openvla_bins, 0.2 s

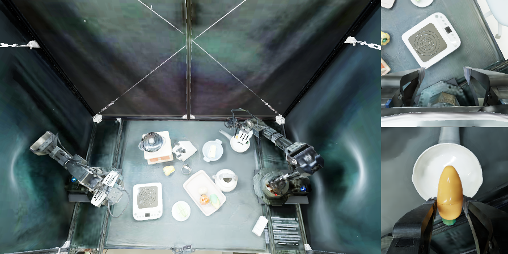R 309 75 1261, -1 45 89, 53 -75 39, 33. L -331 311 988, 32 56 76, -47 79 -39, 63. Camera 1249, 0 -44 -90

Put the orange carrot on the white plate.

130 127 140 128 128 128 109 128 128 128 128 128 128 255
